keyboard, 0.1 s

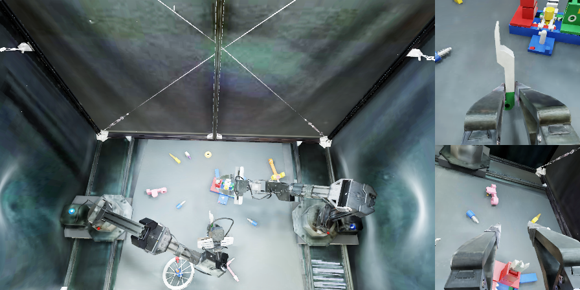R 28 1069 323, -95 27 14, 4 -34 94, 30. L 7 1225 187, -14 45 88, 99 8 12, 9. Camera 1269, 2 90 43, 100 -3 0

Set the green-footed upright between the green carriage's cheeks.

R> a1 f7 s8 k4 q1 j1 x1 L> x9
